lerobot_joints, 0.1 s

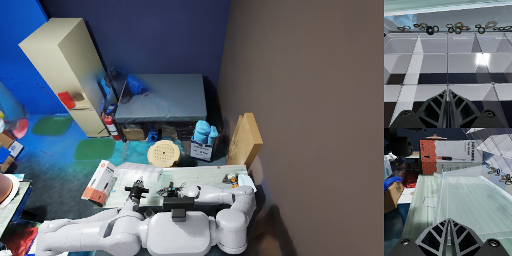R joints -46 -58 -9 -92 44 -12 4, 295 161 55, 17 95 -26, 98 -18 0, 0. L joints 113 -4 -47 -130 136 34 -49, 355 250 167, 97 -14 -17, 15 99 1, 2. Camera -129 -26 1220, 64 -4 -77, -3 -100 2
{"right_j1.pos": -45.7, "right_j2.pos": -57.7, "right_j3.pos": -8.7, "right_j4.pos": -92.3, "right_j5.pos": 44.0, "right_j6.pos": -12.4, "right_j7.pos": 4.5, "right_grip.pos": 0, "left_j1.pos": 112.5, "left_j2.pos": -3.6, "left_j3.pos": -47.5, "left_j4.pos": -129.9, "left_j5.pos": 136.1, "left_j6.pos": 34.5, "left_j7.pos": -48.8, "left_grip.pos": 3}

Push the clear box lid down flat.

{"right_j1.pos": -45.8, "right_j2.pos": -57.7, "right_j3.pos": -8.8, "right_j4.pos": -92.5, "right_j5.pos": 44.0, "right_j6.pos": -12.4, "right_j7.pos": 4.5, "right_grip.pos": 0, "left_j1.pos": 112.5, "left_j2.pos": -3.6, "left_j3.pos": -47.5, "left_j4.pos": -129.9, "left_j5.pos": 136.1, "left_j6.pos": 34.5, "left_j7.pos": -48.8, "left_grip.pos": 0}
